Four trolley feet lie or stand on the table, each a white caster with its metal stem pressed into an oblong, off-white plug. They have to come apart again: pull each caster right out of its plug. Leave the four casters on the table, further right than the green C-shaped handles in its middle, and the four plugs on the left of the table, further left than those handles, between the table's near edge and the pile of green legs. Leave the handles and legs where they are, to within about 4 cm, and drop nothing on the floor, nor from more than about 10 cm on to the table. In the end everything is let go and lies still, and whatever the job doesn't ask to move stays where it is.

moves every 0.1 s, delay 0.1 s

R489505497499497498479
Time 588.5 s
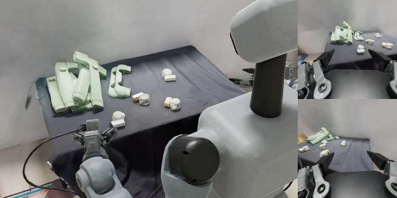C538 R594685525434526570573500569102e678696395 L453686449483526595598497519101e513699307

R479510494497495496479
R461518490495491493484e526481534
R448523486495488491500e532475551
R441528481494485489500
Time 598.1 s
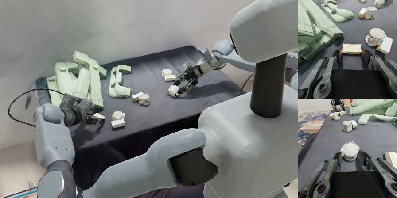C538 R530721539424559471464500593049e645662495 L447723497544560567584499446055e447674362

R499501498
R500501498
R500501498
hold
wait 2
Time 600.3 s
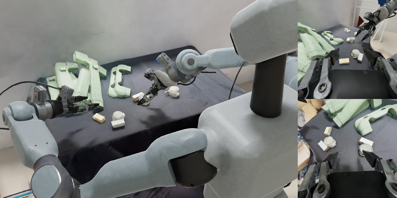C538 R490709507443579522545507589080e623645502 L445691488569531565571488431075e445669365

R452501458499524489500e396494484
R456500469499522491500
R472506493500516495500
R485512507500510497500 Le497490498
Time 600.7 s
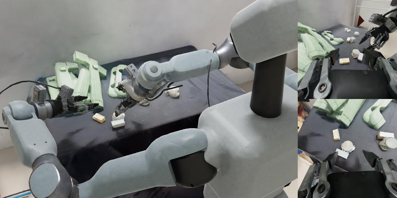C538 R470710488464586535571501570080e585643497 L445691488569532565571489430075e444667364

R499511514500506498500e491493496 Le497491498
R499505504e496490499 L499501499
R499498503
hold
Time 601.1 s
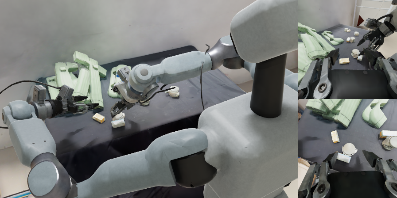C538 R470714492468587537575500566080e580642495 L445691488569532565571489430075e443666364

hold
hold
hold
hold
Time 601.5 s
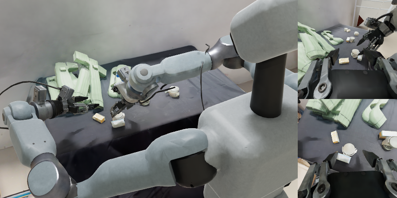C538 R470714492468587537575500566080e580642495 L446691488569532565571489430075e443665364

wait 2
R497508502
R495516503500502500500
R495521505
R494521506e493504496
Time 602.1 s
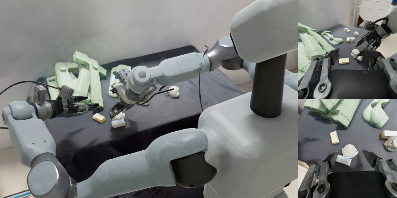C538 R468717493468587538576500565080e579643494 L446691488569531565571489430075e443665364

R496515507e495500498
R498510506
R499504503
R500502501
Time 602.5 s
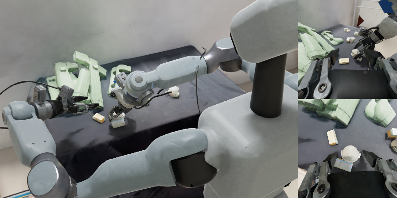C538 R467722495468587538576500565080e577644493 L446691488569531565571489430075e443665364

hold
hold
R500501500500500500460 L500500500500500500506
R500501500500500500460 L500500500500500500506
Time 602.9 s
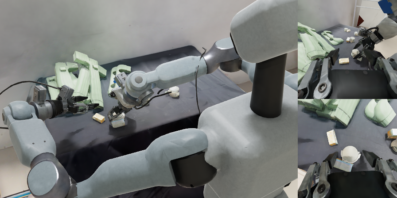C538 R467722495468587538576500565075e577644493 L446691488569531565571489430076e443665364

R500500500500500500460 L500500500500500500505
R500500500500500500460
R500491500500499501460 Le497492500
R500482500501497502460 Le497491500
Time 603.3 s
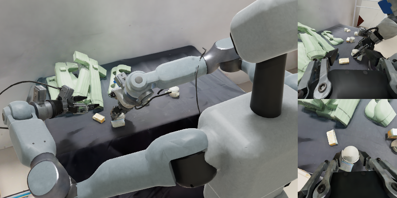C538 R467722495468587538576500565049e579644494 L446691488569531565571489430081e443665364

R502473502503489509460 L505502501500501499500
R505470502504482515490 L511501503501502498500
R516475503504479516490 L522502505502503495500
R519478500504477517490 L529501506504504494500
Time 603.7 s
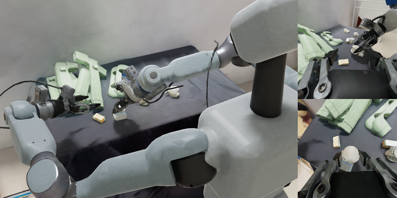C538 R468712497449579534563507577049e592641499 L448691489570529565570488429081e443665364

R522479501504476517490 L537503508505506492500
R524481502504477517490e575508504 L541503509505506491500
R524482502504477517490e569511498 L543503509505506491500e504511508
R524483503504478517490 L542502509505506491500
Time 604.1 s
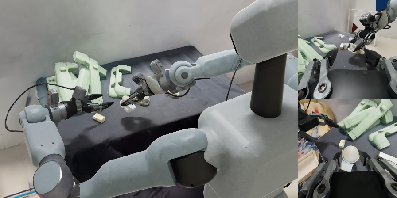C538 R475703499422560517530513594049e621642503 L462691492578517561563486423081e445670367

R523482506504478518490 L542504509505506491500
R522483508504478517490 L543504509505506490500
R523484513504480517490 L542503509505506490500
R522482514504480517490 L542502510506506491500
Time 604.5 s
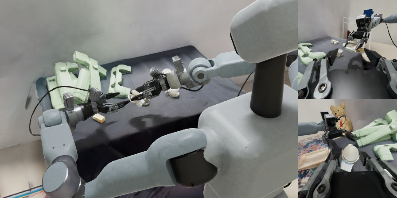C538 R483695499408537490493510599049e639645500 L479691496584502555554485417081e448676371

R523484514505479517490 L541502510506506491500
R523483517505480518490e495521498 L540502510505506490500
R521483518505480518490e485525500 L533501510504505492500
R520483517504481517490 L527500509503504494500
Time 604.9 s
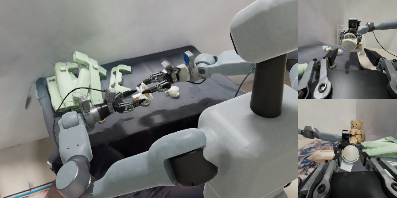C538 R493687501409514460459497591049e640650499 L495691499587487547545487412081e453684379

R515486517504486513490 L517499507501501497500
R511490516503490510490 L511500506
R505494510501495505490 L506500503
R500498507 L503500501
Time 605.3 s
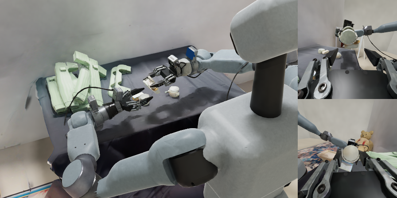C538 R499682504418501442443485581049e632656500 L501691502588483545543487411081e456687382

R500498502 L502501500
R500498501
R500498501
hold
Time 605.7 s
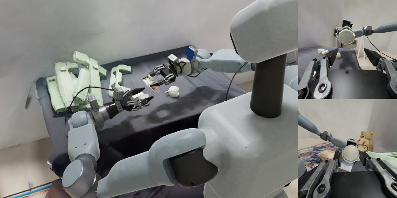C538 R499682505418501442443485581049e631656500 L502691502588483545543487411081e456687382

hold
hold
hold
hold
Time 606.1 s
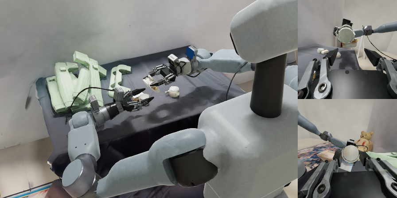C538 R499682505418501442443485581049e631656500 L502691502588483545543486411081e456686382

hold
L504496504500500499493
L508493508499499500493
L514493509499500500495
L517494507
L513498506
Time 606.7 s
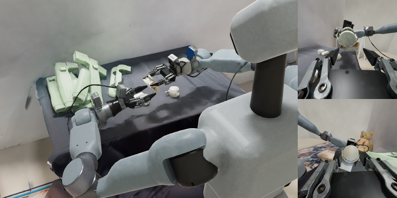C538 R499682505418501442443485581049e631656500 L505689505587483546544485411075e456686383

L510499504
L505500502
L503500500
hold
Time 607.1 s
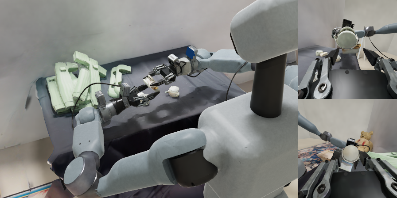C538 R499682505418501442443485581049e631656500 L508688506587483546544486411075e456687384

hold
L500501500500500500460
L500500500500500500460
L500500500500500500460
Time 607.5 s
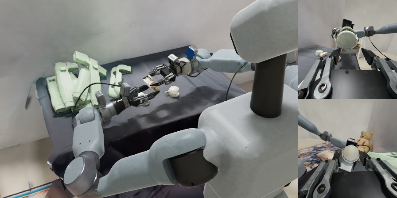C538 R499682505418501442443485581049e631656500 L508688506587483546544485411060e456687384

R499499500 L501500500500500500460
R498498500 L501501500500500500460
R498497500 L501500500500500500460
R496494500 L501501500
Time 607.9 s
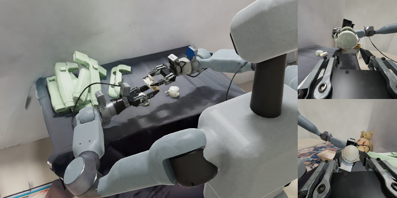C538 R499682505418501442443485581049e631656500 L508688507587483546544485411054e456686384

R495491499 Le496495500
R492487499 L502503500e496495500
R491484498 L503506499
R496486504503503494490 L488509497498496504490
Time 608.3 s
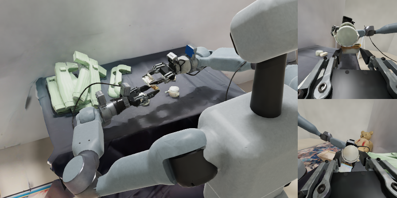C538 R497678505418501442443485581049e632653501 L509689507587483546544485411054e455685382

R503492511506505486490 L474511494497491508490
R523507524508505482490 L454514489496489510490
R536522532509505480490 L446514486496491509490
R545534539508507479490 L439516487496490508490
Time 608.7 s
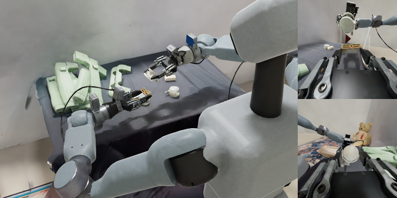C538 R502679512417522449446490583049e636646501 L497694504583495555554487417054e451681375

R544532539508506481490e519492496 L437517487496490508490
R544533538507505481490e514496496 L437517486496490509490
R543531540506506482490 L437517486497490509490
R544532542507507481490 L436515487497490509490e497493486
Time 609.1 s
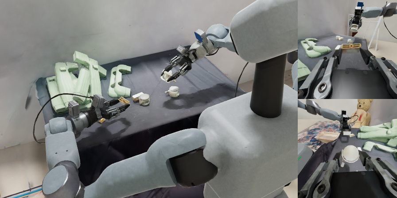C538 R520693528424550459451496587049e643640500 L473702498575509565566489425054e447676367

R545532542508507481490 L436516487497490508490e498495490
R545533540508506481490 L436516487497490508490
R545534540507506481490 L437520486496490509490
R538534535507506482490 L451519490497491508490
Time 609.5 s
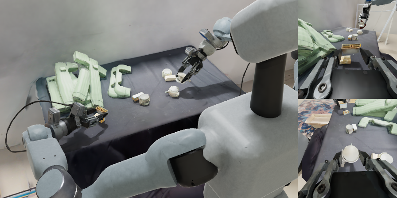C538 R539706544438573472458498591049e644636500 L450710493565522573575495435054e446673363

R531533529506505483490e492500502 L464520493498492507490
R516527515504503489490e493504502 L482519496499495504490
R503523504502502495490 L493518498499497501490
R500519499 L497513499
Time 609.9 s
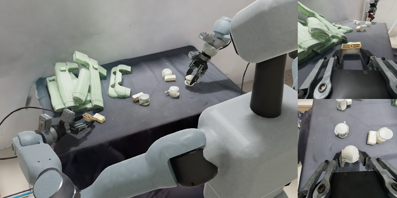C538 R549718554451586482464499593049e642636500 L438719490556529578581499442054e446672361

R500515497 L499508500
R500508498 L498503500
R500504499 L498501500
R500502500 L498499500
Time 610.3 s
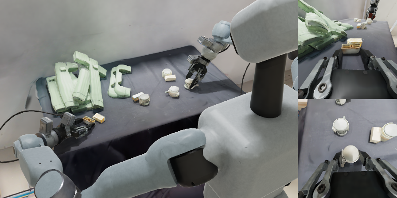C538 R549721553452586482464499593049e641637500 L438721490556529578581499442054e446673361

R501502500 L498499500
R501502500 L498499500
R501502500 L498499500
R500502500
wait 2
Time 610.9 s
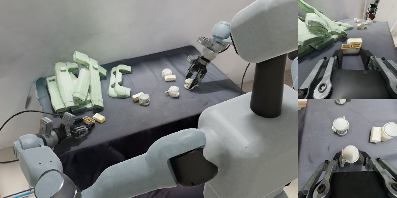C538 R549722553452586482464499593049e641637500 L438721490556529578581499442054e446673361

hold
hold
R500500500500500500532 L499500500500500500522
R500500500500500500532 L499500500500500500522
R501489500500502500529 L500495499500500500519
